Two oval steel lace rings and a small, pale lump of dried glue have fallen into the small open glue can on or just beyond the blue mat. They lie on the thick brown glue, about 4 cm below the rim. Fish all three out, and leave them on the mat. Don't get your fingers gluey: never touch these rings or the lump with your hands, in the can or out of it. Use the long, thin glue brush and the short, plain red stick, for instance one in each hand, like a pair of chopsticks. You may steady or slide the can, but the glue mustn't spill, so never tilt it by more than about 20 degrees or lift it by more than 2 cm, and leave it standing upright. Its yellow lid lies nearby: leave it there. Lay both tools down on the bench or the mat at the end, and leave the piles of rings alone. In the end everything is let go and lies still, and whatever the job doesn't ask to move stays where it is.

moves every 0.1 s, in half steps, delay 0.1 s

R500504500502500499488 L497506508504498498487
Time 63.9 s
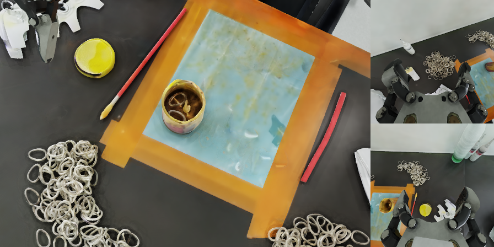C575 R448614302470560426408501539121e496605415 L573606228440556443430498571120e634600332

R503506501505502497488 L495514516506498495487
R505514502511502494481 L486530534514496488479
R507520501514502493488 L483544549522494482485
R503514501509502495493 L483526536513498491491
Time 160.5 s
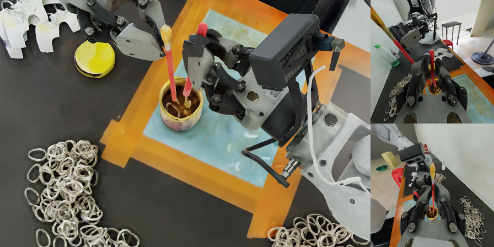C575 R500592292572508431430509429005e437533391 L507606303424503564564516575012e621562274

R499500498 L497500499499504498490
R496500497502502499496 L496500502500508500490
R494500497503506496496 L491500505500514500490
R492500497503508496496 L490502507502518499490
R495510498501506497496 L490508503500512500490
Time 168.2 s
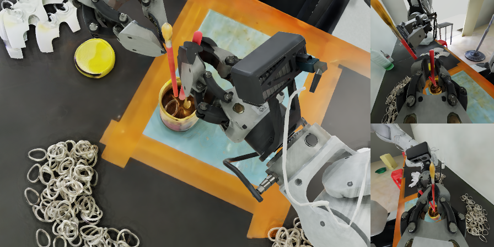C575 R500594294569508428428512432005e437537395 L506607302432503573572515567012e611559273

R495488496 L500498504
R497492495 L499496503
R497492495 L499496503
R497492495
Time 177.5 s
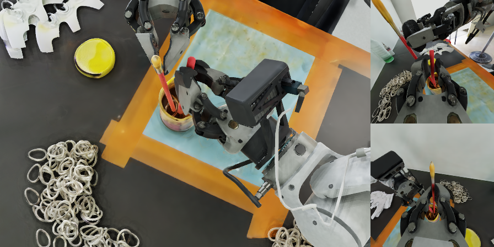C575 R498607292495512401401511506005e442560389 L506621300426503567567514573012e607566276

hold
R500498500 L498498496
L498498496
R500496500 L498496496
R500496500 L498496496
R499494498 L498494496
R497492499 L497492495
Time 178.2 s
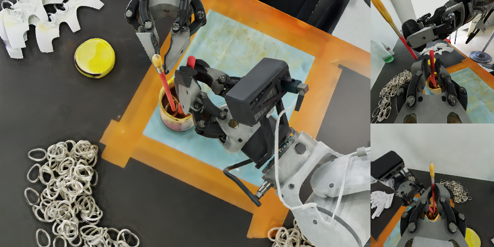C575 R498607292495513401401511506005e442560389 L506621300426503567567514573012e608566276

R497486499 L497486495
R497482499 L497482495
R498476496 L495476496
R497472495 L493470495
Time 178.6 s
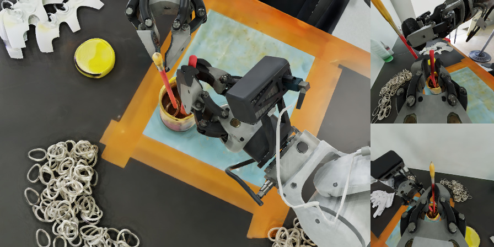C575 R498606293495514401401512506005e441559389 L506620301426505567567513573012e609565275

R497474495 L493470495
R495476496 L494474492
R495480496e497486495 L495480494
R497484495e497488495 L495484494
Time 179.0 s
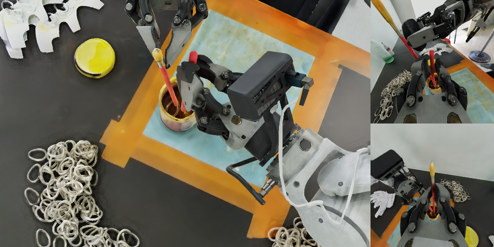C575 R498604293495514401401512507005e441558389 L506618300426504567567513573012e610564275

R499484494 L493486495
R499486494 L493486495
R499486494 L493486495
R500486496 L495490496
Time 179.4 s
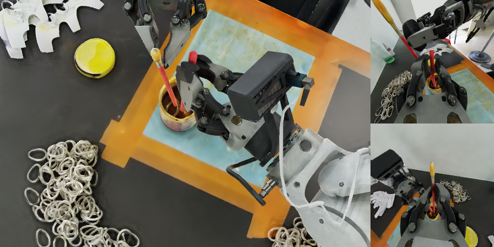C575 R498604293495514401401512507005e441557389 L506617300426504567567514573012e610563275

R498488496 L496494497
R499492498 L497496499
R499496498
hold
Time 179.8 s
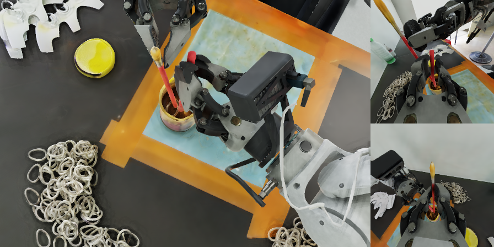C575 R498602292495513401401512506005e441557389 L505616300426503567567514573012e610563275

hold
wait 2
R492504502 L506504499
R484510504 L513510495
R488518504 L512518496
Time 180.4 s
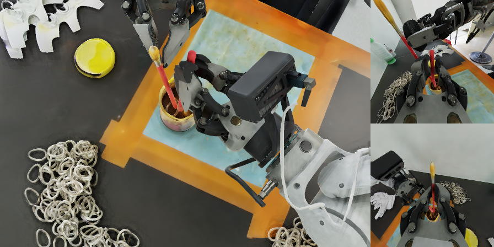C575 R496603292495512401401512506005e441557389 L506616300426502567567514573012e610563275

R495522503 L509526495
R501516502 L504518500
R503514501 L503516501
R503514501 L503516501
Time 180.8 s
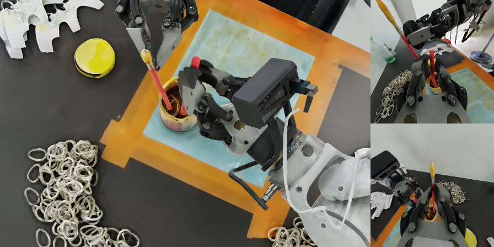C575 R495605292495512401401511507005e441558390 L507619299426503567566514573012e609565275

R503512501 L503516501
R503510501 L503512501
R504506500 L501508502
R506504499 L499508503
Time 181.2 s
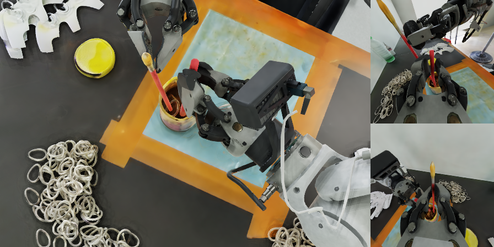C575 R496607292495512401401511507005e441559389 L506620299426503567566514573012e608565276

R508502498 L497506504
R506502499 L497506504
R507504501 L498506501
R509504500 L498504501
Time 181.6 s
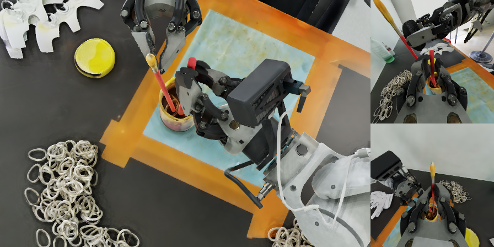C575 R497606292495512401401511507005e441559388 L506621300426503567567514573012e608566276

R506504499
R504504500
R503504501
R503504501
R503504501
R503504501
R503504501
R503504501
R501504502
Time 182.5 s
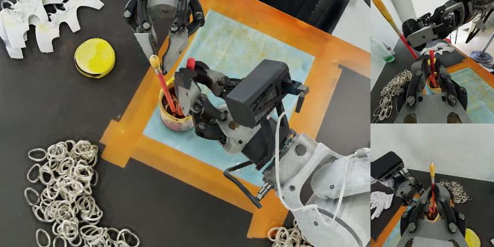C575 R497607292495512401401511507005e442560388 L505621300426503567567514573012e608566276

hold
hold
R498502501500500496496 L502502499499500503490
R496502500499500494496 L502502499500500504490
R497502499
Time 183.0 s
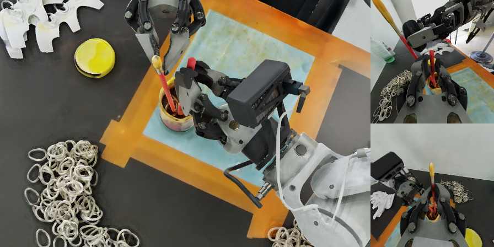C575 R497607292496512401401514506005e442560388 L506621300426501567566515573012e607566276

R501502497 L499502498
R502504499 L499504498
R500504500 L499504498
hold
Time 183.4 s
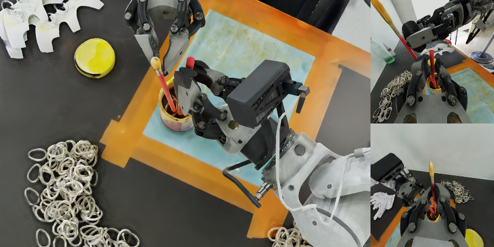C575 R498607292495511401401514506005e442560388 L505621300426501567566515573012e607566277

R500502500
L502502499
R500500500 L502500499
hold
R500498500 L501498497
R500496500 L501496497
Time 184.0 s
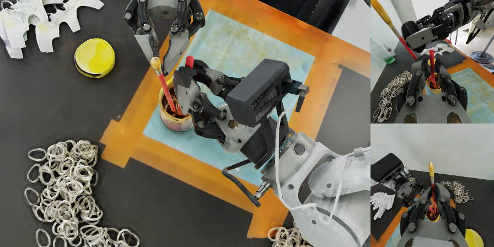C575 R498607292495512401401514506005e442560388 L505621300426501567566515573012e607566277

R498494501 L501494497
R498492501 L501492497
R498490501 L501490497
R497490499e496488493 L501490497
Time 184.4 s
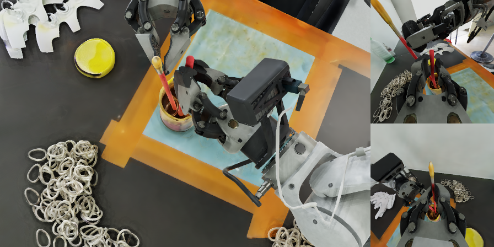C575 R498607292496513401401515506005e442559388 L505621300426502567566515573012e608566276

R496490497e498490492 L501492497
R500490496 L499492498
R500490496 L499492498
R498490496 L499494498
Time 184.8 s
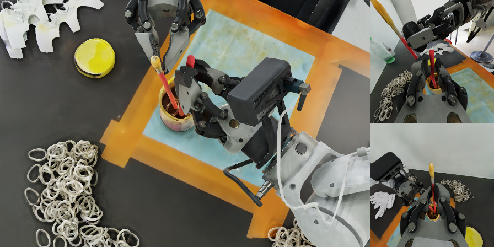C575 R498607292495513401401515507005e441559387 L505620300426502567566515573012e608566276

R498492496 L499496498
R499494498
R499496498
hold
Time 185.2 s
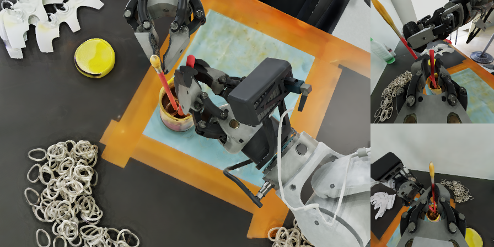C575 R498606292495512401401514506005e441558387 L505620300426501567566515573012e608566276

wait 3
R500498500 L500500500
R499498498 L501498502
R499496498 L502496504
R499496498 L502496504
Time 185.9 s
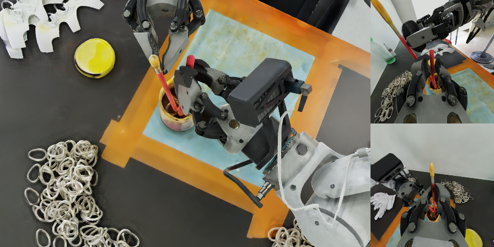C575 R497605291495512401401514506005e441558387 L505619300426501567566515573012e608565276

R500494500 L501494502
R498492501 L501490502
R498488501 L501488502
R498488501 L500486500
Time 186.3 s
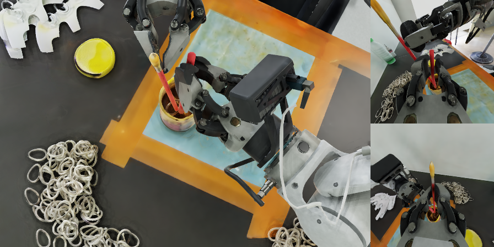C575 R497603291496512401401514506005e441557388 L506618300426501567566515573012e609565275

R498488501 L500486500
R498488501 L501486502
R498490501 L501490502
R498492501 L501492502
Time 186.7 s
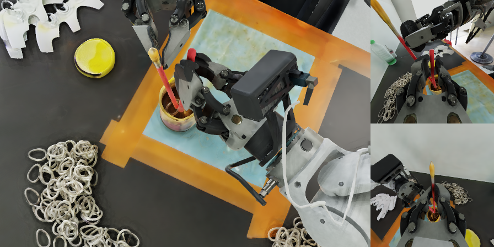C575 R497601291496512401401514506005e441556388 L505615300426501567566515573012e610563275

L501494502
Re499492494
Re499492494
hold
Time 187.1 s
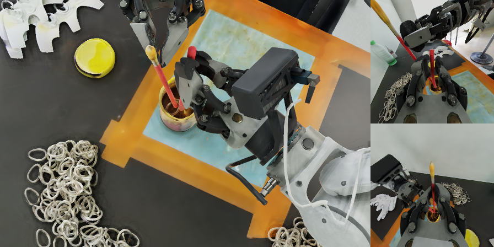C575 R497600291495512401401514507005e440555388 L505615300426501567566515573012e611563274

hold
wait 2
R496502502 L506500499
R488502502 L510500497
R488500502500496500496 L510500497
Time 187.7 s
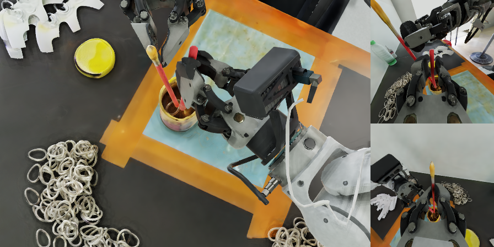C575 R497600292496512401401515506005e440554388 L506614300425501567566515574012e611563274

R491498500499492503496 L507500501
R495498498499482503496 L502500504500498500490
R496498497496472502496 L500502504
R494498497496468505496 L497500504502496499490
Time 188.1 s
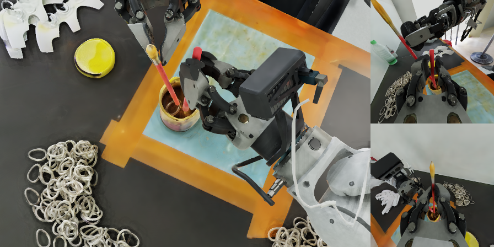C575 R497600292510511401402515491005e438548391 L507614300425501566565515574012e613562274

R493500495497468506496 L496502505
R493498495496466505496 L497502506499496498490
R494500497496466505496 L497502506
R494500497496466505496 L498500505502496499490
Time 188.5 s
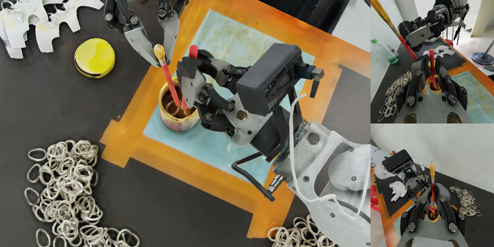C575 R499600291536508407407513465005e437542393 L506614301423502564564515576012e614562274

R495500496496466505496e498492505 L496500505
R495500496496466505496e499496498 L498502505501496497490
R495500496496468502496 L497502506
R497498495495466503496 L497502506500496500490
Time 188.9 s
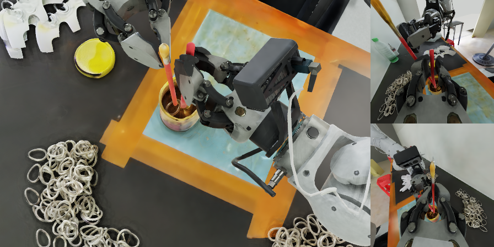C575 R500600292562506421421511439005e437539391 L505614301421503562561514578012e615562274

R498498496496464505496 L496502505500494500490
R498500496496468505496 L498502505
R498498496495470503496 L498502505501496497490
R500500496496478502496 L497502504
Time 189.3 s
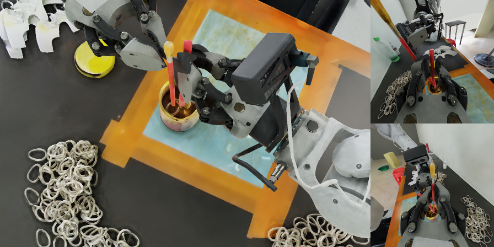C575 R500599292577505437436509423005e438539386 L504614302419504559559513580012e616562274

R497502495496486502496e504510487 L500500504
R499500498498494501496e502510499
R496500497
hold
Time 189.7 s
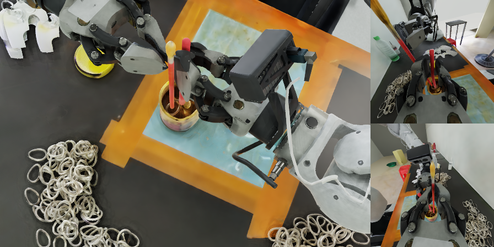C575 R500600292581505441441507420005e439540383 L504614302419504559559513580012e616562274

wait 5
R500500500500496500496 L498500501501498502490
R500500500500494500496 L496500500502494504490
R501500502500490500496 L494500501505490504490
R502500504501486497496 L494500501505488506490
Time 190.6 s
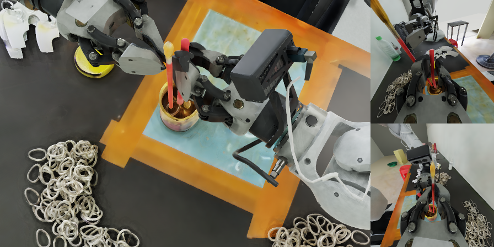C575 R500600292584505445445508417005e439540382 L503614302416501555554513583012e617564275

R500504500501490497496 L496504502504492503490
R500508500 L499508503
R501516502 L497514499
R501520502 L499520498
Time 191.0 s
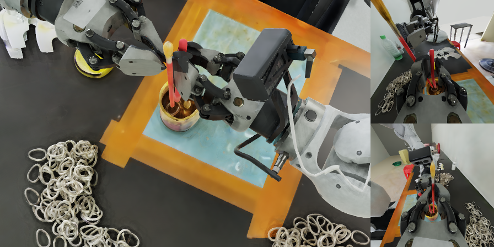C575 R500601292585504448447508415005e440541380 L503615302415499553552512585012e617565276

R500522500 L500522500
R502512499 L501516502
R502508499 L498512501
R500510500 L498514501
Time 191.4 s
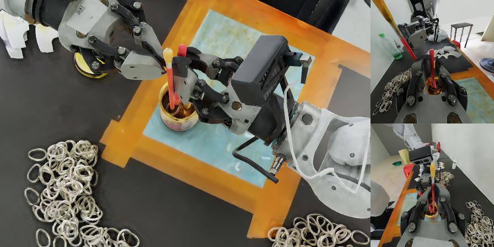C575 R500604292585504448447508415005e440543379 L503618302415499552552512585012e616567277

R501512502 L500514500
R503512501 L501514502
R503510501 L500512500
R500510500 L499512503
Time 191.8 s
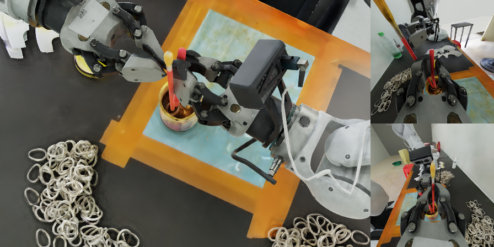C575 R500606292585504448447508415005e441544378 L503620302415499552552512585012e615568277

R500506500 L500508500
L501508502
L501508502
L501506502
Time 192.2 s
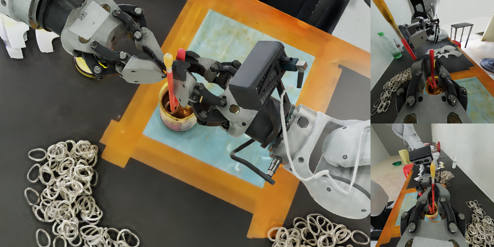C575 R500607292585504448448508415005e441545377 L502621302415499552552512585012e615568277

L501506502
L501506502
L501504502
L500504500
L500504500
L502504499
L502504499
L502504499
L502504499
L502504499
R500500500 L502502499
R500498500 L503500501
R499498498 L504500503
R498498496 L505500506
R495498494 L506500508
R494498492 L507500510
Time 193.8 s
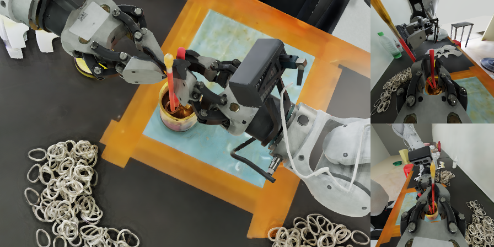C575 R500607292586504448448509415005e441545377 L503621303415500552552513585012e615568277

R494498492 L506500512
R495498491 L507500514
R496498493 L506502512
R497500495 L505502509
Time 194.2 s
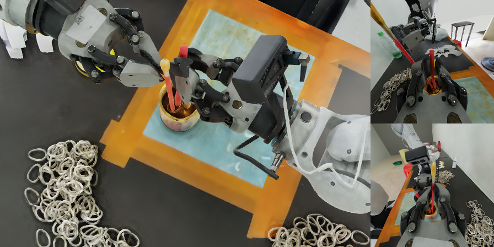C575 R499607291586504448448509415005e441545376 L503621303414500552551513585012e616568277

L503502510
R499500498 L502504508
L502502508
L504502507
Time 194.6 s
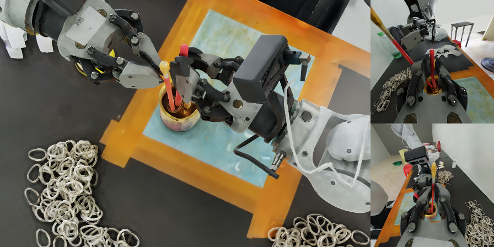C575 R499607291585504448448509415005e441545376 L503621304414499552551513585012e616568277

R499498498 L504502507
R499496498 L504500507
R499496498 L504500507
R497496499 L503500505
R496494497 L502500504
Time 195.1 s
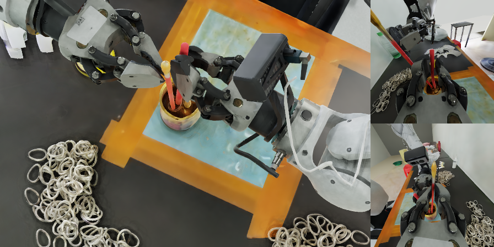C575 R500607291586504448448509415005e441545376 L504621304415500552552513585012e616568277

R496494497
R498492496
R498492496
R498490496 L501498502
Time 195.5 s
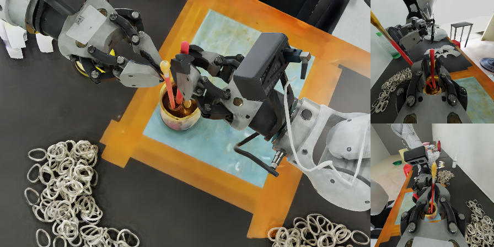C575 R500607291586505448448509415005e441545377 L504621304415500552552513585012e616568277

R498490496
R498488496
R498488496 L499496498
R500488496 L499496498
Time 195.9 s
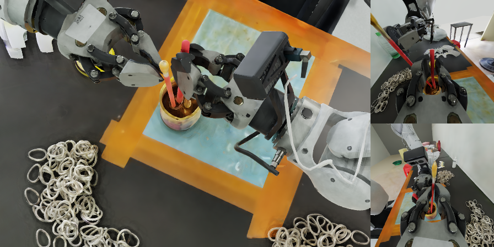C575 R499606291585505448448509415005e441544377 L504621305415500553552512584012e617568277

R501490497 L498494496
R502488499 L498492496
R501488497 L498490496
R501488497 L497488495
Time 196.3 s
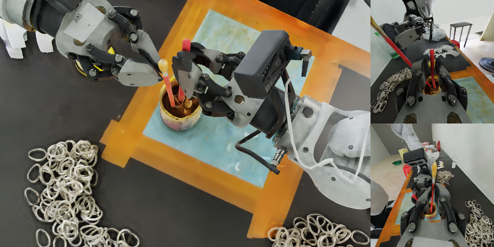C575 R499605291585505448448508415005e441544377 L504621305415500553553512584012e617568277

R502488499 L496486493
R502486499 L495484494
R502486499 L495480494
R502488499 L495480494
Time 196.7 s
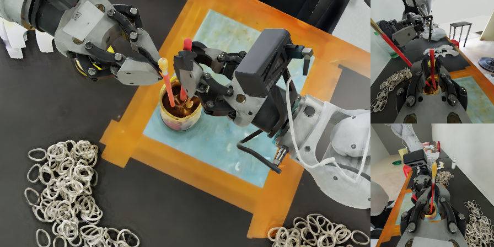C575 R499604291585505448448508415005e441543378 L505620306415501553553511584012e618567277

R502488499 L494482492
R502490499 L492484493
R501492497 L492486493
R500494500 L494486492
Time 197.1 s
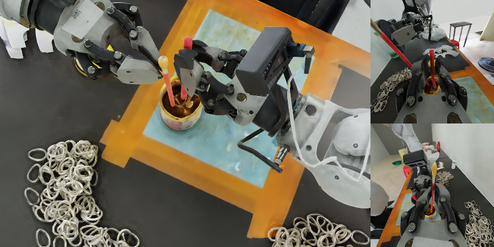C575 R499603291585505448448508415005e441543378 L504619305415501553553512584012e618567277

R500494500 L495490494
R502494499 L496494497
R502494499 L497496499
R502494499
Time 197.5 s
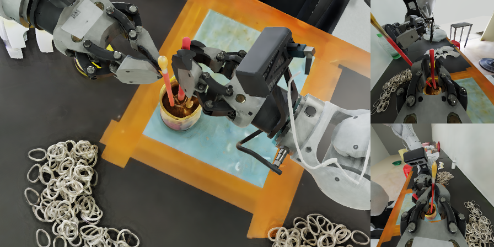C575 R499603291585505448448508415005e441542378 L504618305415500553552512584012e618567277

R502496499
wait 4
R500494500 L500492500
R500488500 L500486500
R499474498 L501470497
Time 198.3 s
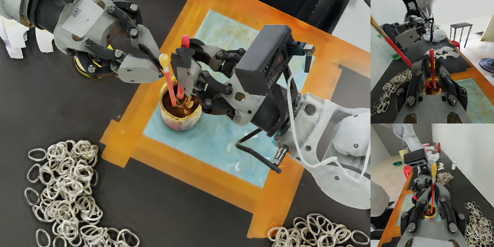C575 R499602291585504448448509415005e440541379 L504617305415500553552512584012e619566276

R497462499 L501458497
R497458499 L502454499
R498464501 L503458501
R493478513 L508474498
